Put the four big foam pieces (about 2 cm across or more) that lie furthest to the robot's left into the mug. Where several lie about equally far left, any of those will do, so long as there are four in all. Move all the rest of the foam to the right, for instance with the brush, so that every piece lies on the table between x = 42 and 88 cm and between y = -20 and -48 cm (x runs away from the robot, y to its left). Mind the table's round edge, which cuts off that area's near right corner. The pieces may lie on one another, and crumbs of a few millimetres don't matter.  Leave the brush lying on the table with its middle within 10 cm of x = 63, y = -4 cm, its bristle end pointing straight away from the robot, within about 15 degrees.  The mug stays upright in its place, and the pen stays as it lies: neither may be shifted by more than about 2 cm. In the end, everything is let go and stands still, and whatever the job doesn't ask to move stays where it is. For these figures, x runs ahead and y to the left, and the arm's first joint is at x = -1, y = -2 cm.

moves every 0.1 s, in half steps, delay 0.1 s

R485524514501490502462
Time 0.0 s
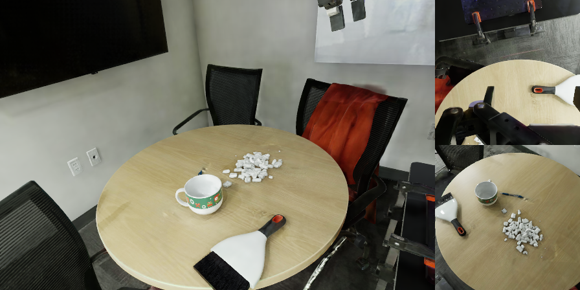C529 R564518378522597486428506431088e648448322

R468546526500482504462
R442586550499466507464
R425618566500456509474
R413638579500448509483
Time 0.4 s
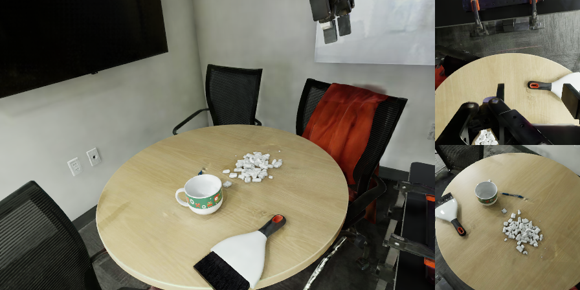C529 R558524382519597488435503424063e645447325

R407648584500444509492
R406646587500442509500
R404644587502442508500
R404640587502442510500
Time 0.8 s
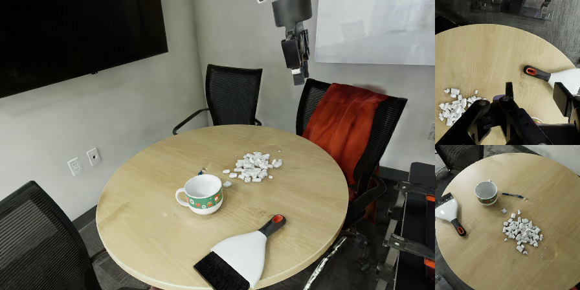C529 R545546393516598492457500410050e631448335

R399636590502440510500
R397634591501440511500
R396634594501440511500
R395636596501442511500
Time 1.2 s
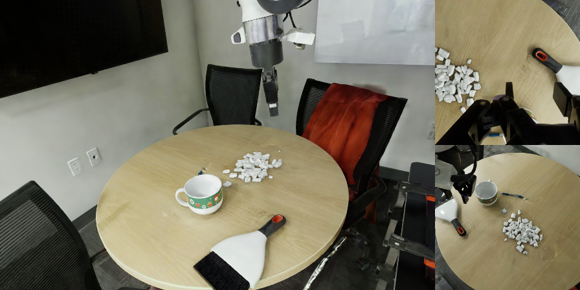C529 R531568404511599496485498401050e615453346

R394638599501442511500
R394640599501442511500
R392642600502442513500
R395646592502442513500
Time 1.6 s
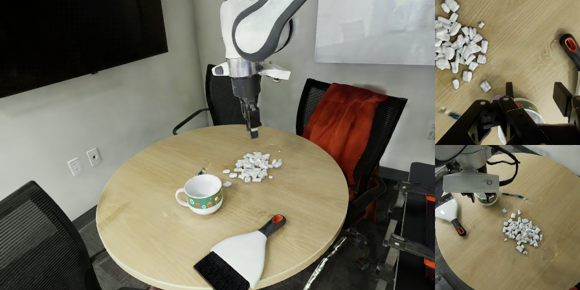C529 R519586415507600499511498401050e601463356

R399648586502442513500
R413642572500458509500
R424634563501474506500
R438614552500488504500
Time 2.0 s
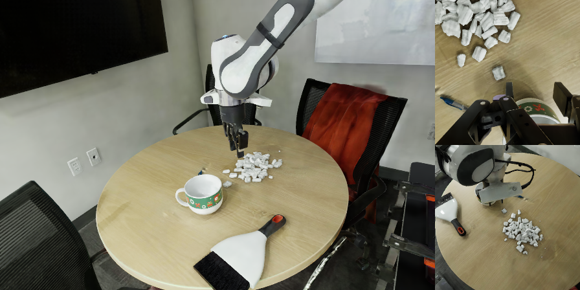C529 R506611426501600500538499408050e588481369

R447596543502492504500
R458570533502494504500
R466550527
R476528520
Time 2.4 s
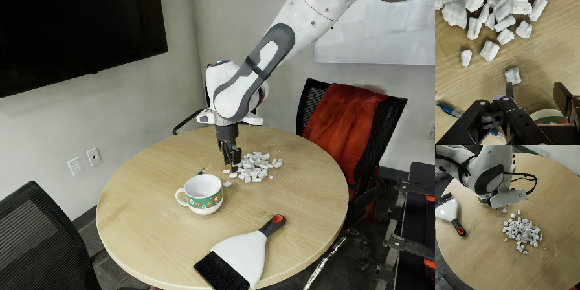C529 R501626430501600499541499409050e582495374

R483512515
R486502513
R489496510
R493496508
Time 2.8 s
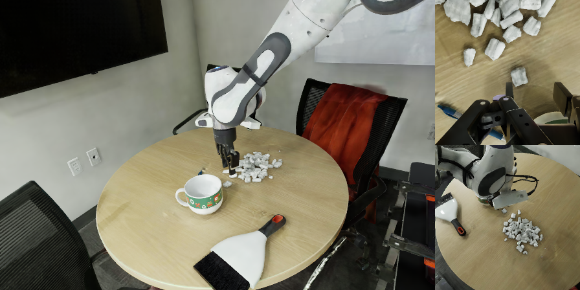C529 R499628432500600500541500409050e581498375

R496498506
R500502504
hold
hold
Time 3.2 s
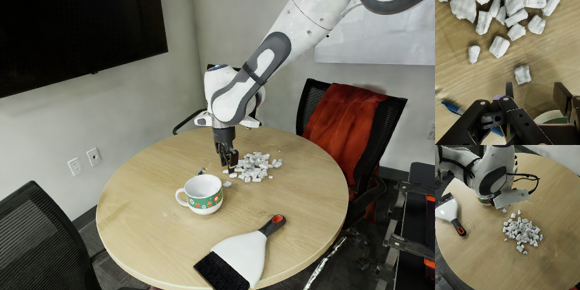C529 R498628433499600500542500409050e581499376

hold
hold
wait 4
R495514503500492500500
R489530505500484500500
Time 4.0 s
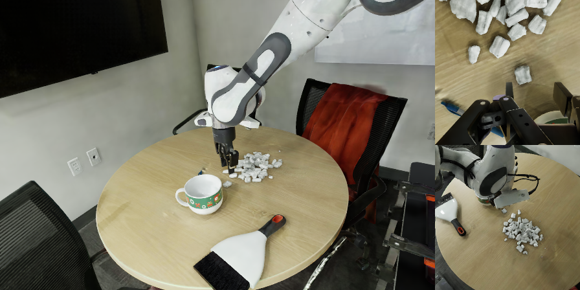C529 R498628433499600500543500410050e581500376

R486550504500476500500
R486560504500474500500
R486558504500476500500
R489552505498484501500
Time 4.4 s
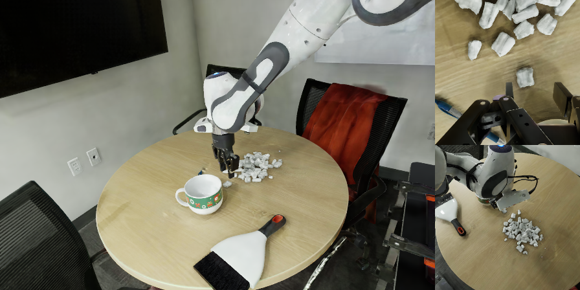C529 R497634433500600500553500415050e580504377

R492540506498492501500
R494532505
R495524504
R496520502
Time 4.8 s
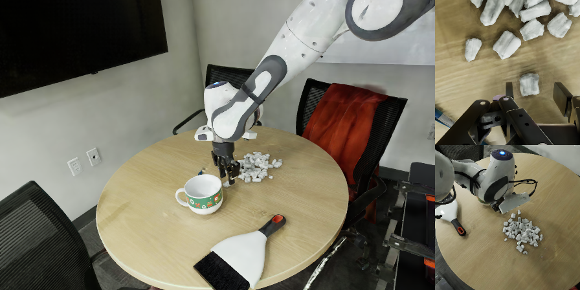C529 R497640433500600500557500418050e579509379

R497520499
R499520498
R501518497
R502514499
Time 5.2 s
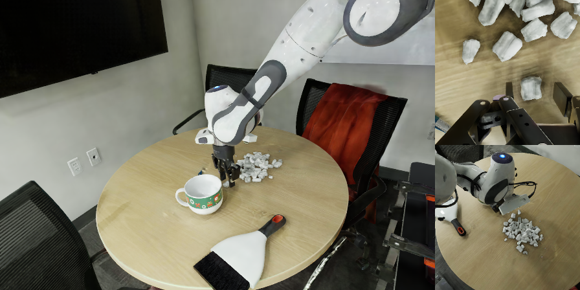C529 R497643433500600500557500418050e578511379

R500508500
hold
hold
hold
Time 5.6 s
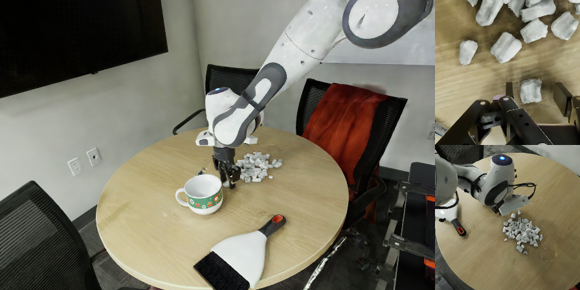C529 R497644433500600500557500418050e578512379

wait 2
R500500500500500500460
R500500500500500500460
R500500500500500500460
R499500498500500500462
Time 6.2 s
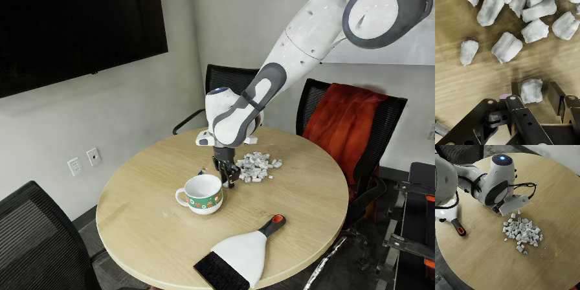C529 R497645433500600500557500418034e578512379

R500500500500500500471
R500500500500500500480
R500500500500500500480
R510476493500500500480
R517452485
R523402483
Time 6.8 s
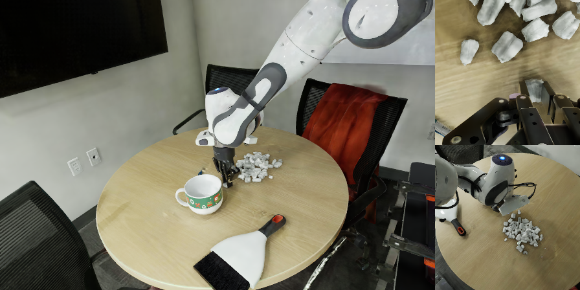C529 R496644433499600500557500418021e579511379

R528356480
R518322478
R513306472
R480352430497500493490
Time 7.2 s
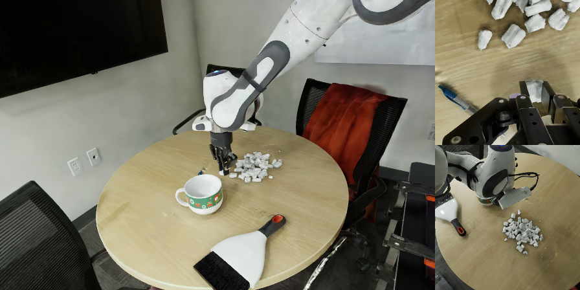C529 R494631434497600501557503418021e581503378

R446404391497502493490
R423462362497502493490
R412500351498504492490
R426540382500504491490
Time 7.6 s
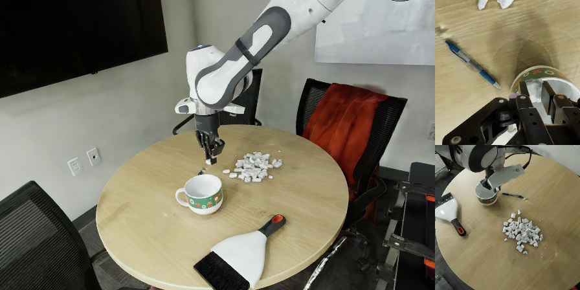C529 R484612420496600500559502419021e581494372

R443568421501506493490
R474586468501506493490
R496594500502506495490
R508584516503506496490
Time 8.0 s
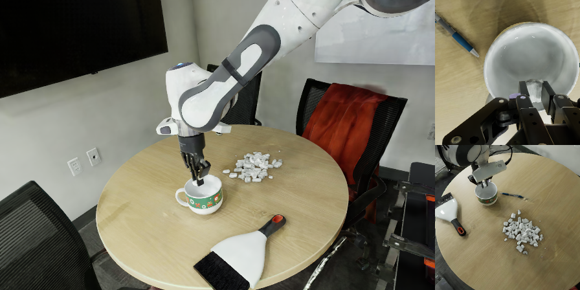C529 R475621406498600499560500420021e574500367

R509570518504506498490
R508550512504506498490
R508536507504506498490
R505518506
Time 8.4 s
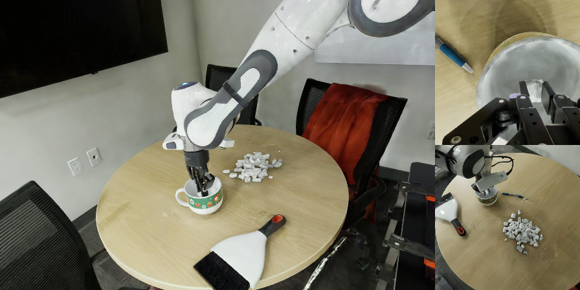C529 R477631407499600498559499419021e572507368

R503506505
R503498505504504498514
R501496506504504498512
R502498504504504498512
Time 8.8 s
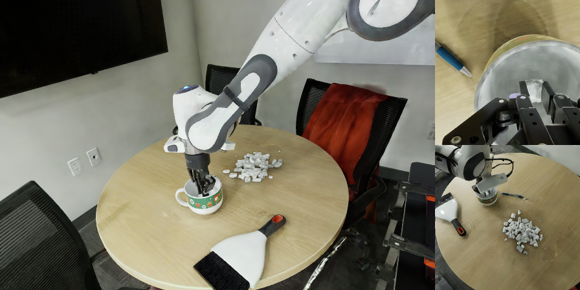C529 R477634407499600499558499419023e572508368

R503498501504502498505
hold
hold
hold
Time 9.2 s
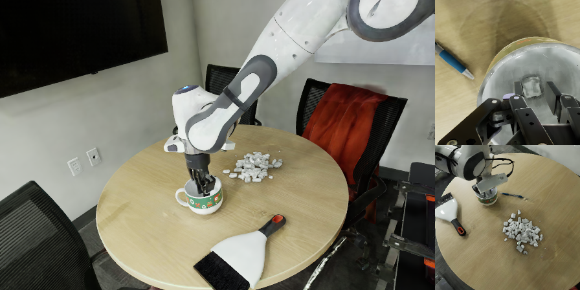C529 R477634408500600500557500418032e572508368

hold
hold
hold
hold
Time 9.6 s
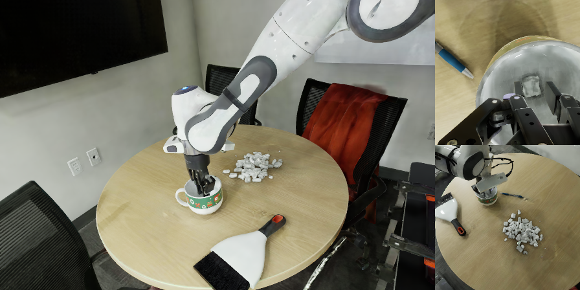C529 R477634408500600501557501418031e572508367

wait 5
R504500498
R504500498
R504500498
hold
hold
hold
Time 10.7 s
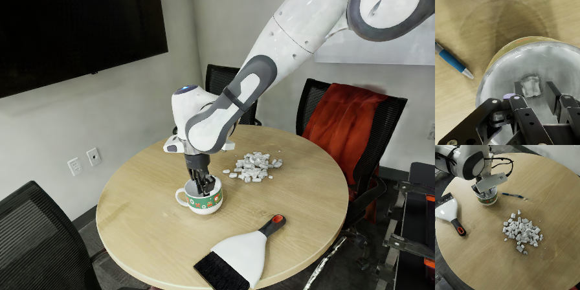C529 R477633408500600501557501418031e572507367

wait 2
R505482497
R511462495
R513420498
R514386502
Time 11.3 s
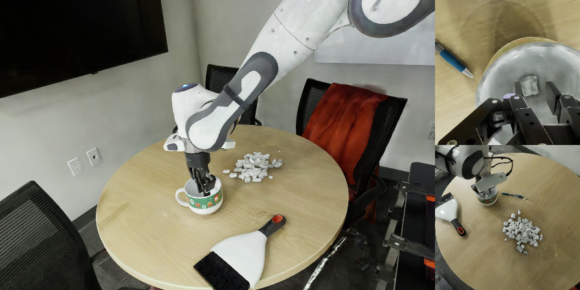C529 R478631408500600501557501418031e573505367

R531386538498524501508
R550402569495546498508
R578442603494568496506
R591476623492582497500
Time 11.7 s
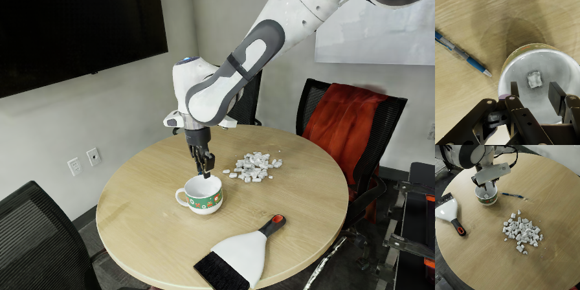C529 R481615416498600503547503412040e577495368

R591512623493588499500
R583534614493592499500
R562556588494568501500
R538572571495544503500
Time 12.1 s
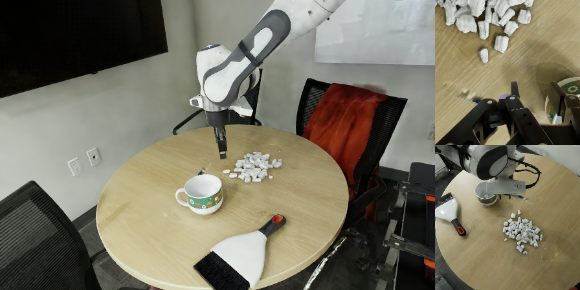C529 R497614437500600502506502400039e582494373

R515582546496524502500
R500584533497512504500
R488572521498508505500
R483558515498504505500
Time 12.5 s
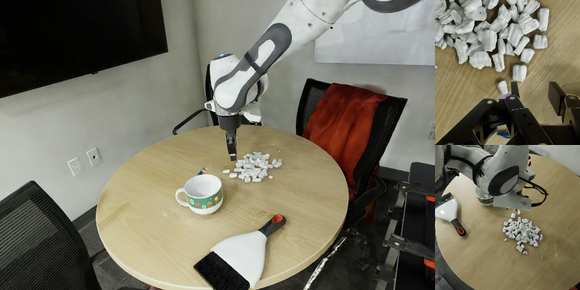C529 R505624444502600501493501400039e583498378

R478538510498504505500
R476524509498504505500
R475514508498504505500
R475512508498504505500
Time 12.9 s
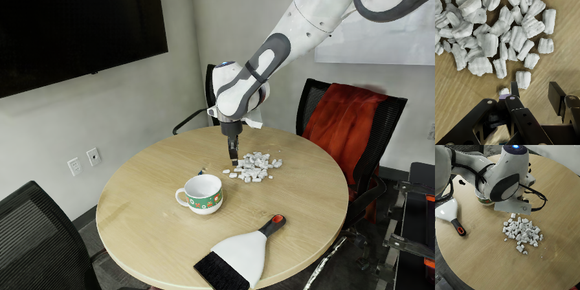C529 R505628445502600501492501400039e582501379

R477512507
R476514505
R480514505
R485510505
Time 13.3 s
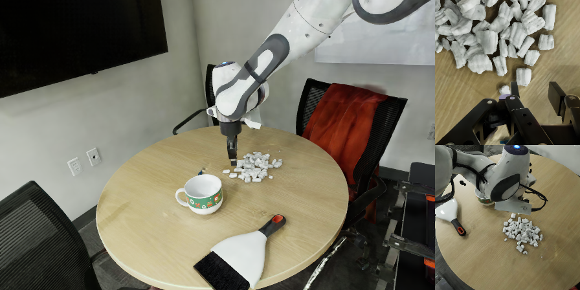C529 R504629445500600500491501400039e582502379

R488504503
R492500502
R497496499
R500496496
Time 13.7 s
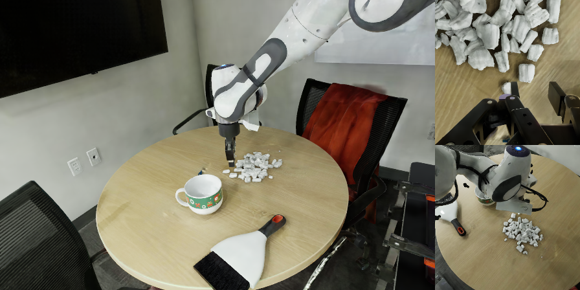C529 R502630446499600501490500401039e581505379

R502496495
R504496494
R505496496
R505496497
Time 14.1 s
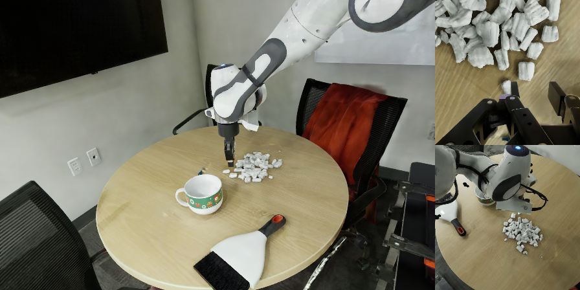C529 R501630446499600501490501400039e581505379

R505496497
R505496497
R505496497
R504510500
R503524501
R501542502
R501556502
R498558505
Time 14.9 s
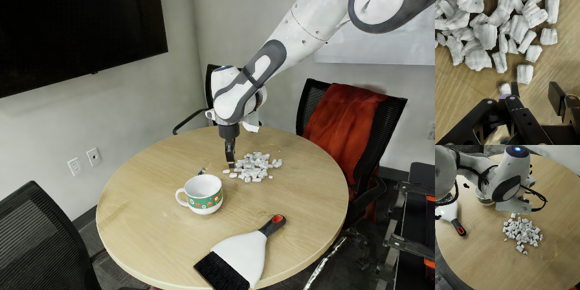C529 R502632445500600500491500400039e581506379

R494554510
R488546512
R487540515
R487534515504498505500
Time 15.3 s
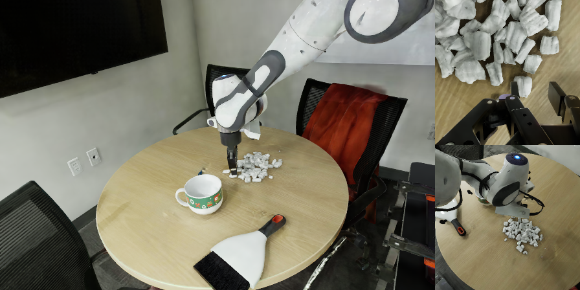C529 R504638444502600498491499400039e580509380

R487530515504498505500
R489528514504500505500
R488530512504500505500
R490528511504500505500
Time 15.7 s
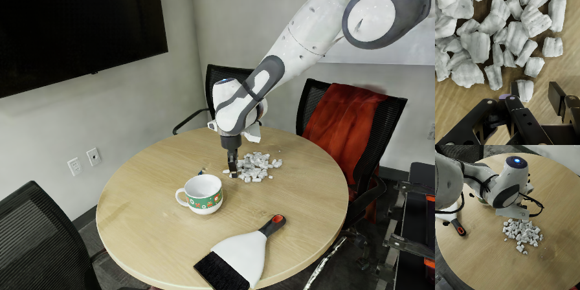C529 R504641444502600498491498400039e580512380

R489522514504500505500
R489518514504500505500
R487514515504500505500
R489512514504500505500
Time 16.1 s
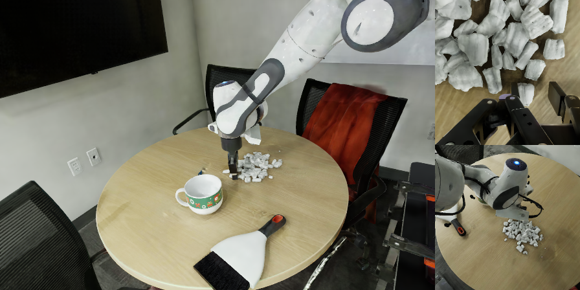C529 R504643443502600498491498400039e579513381

R489512514504500505500
R492512511
R495510509
R498506505
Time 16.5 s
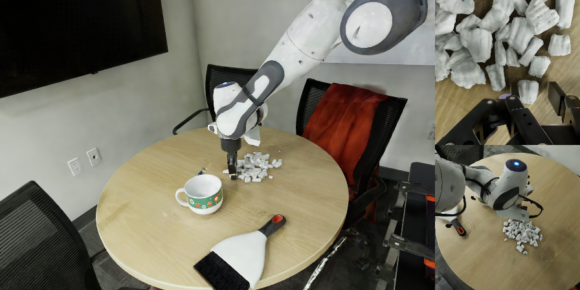C529 R503644444500600500491500400039e579514381

hold
hold
R500496500
hold
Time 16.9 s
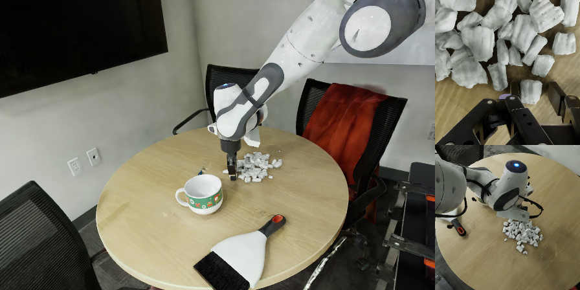C529 R502645445500600500491500400039e579515381

hold
hold
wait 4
R504498498500500500461
R504498498500500500461
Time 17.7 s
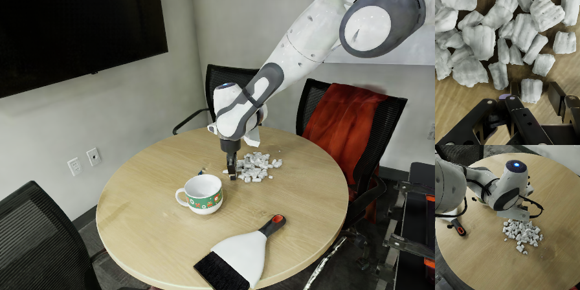C529 R502645445499600500491500400038e579515381

R504498498500500500463
R503498496500500500472
R501498497500500500481
R501498497500500500481
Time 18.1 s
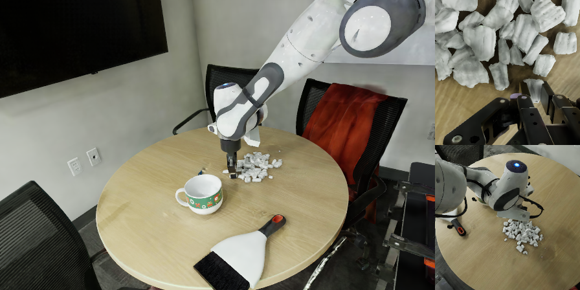C529 R502645445499600500491500400019e579515381

R501498497500500500481
R501498497
R501498497
R501498497
R501498497
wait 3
R508476494
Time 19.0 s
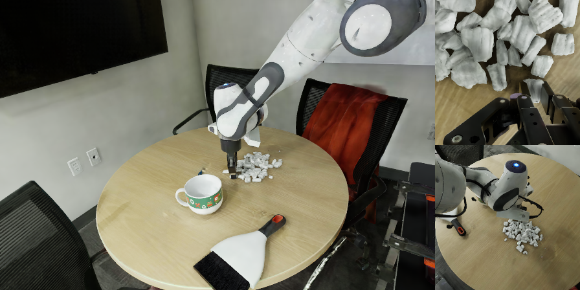C529 R503645445500600500491500400019e579514381

R515454489
R517410485
R516372483
R500346471
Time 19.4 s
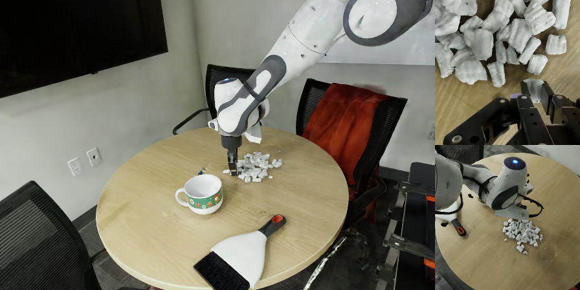C529 R503639444499600501491501400019e580509380

R487338458
R457370423497494495490
R432406395497488493490
R414454366498484492490
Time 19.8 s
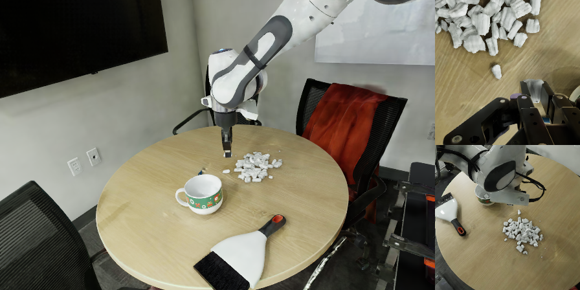C529 R498616439497600501495501400019e583494375

R408488353499484494490
R410510361499486494490
R412518376499488494490
R428546414502492495490
